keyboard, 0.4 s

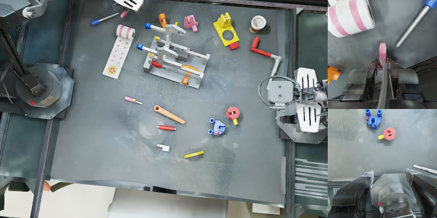R 317 675 131, -25 97 1, 7 1 100, 50. L -133 879 552, 8 98 17, -83 -3 56, 12. Camera 919, 1 98 19, 100 -1 0

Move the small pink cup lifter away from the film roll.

L> a8 r70 s47 i4 q11 l8 x12
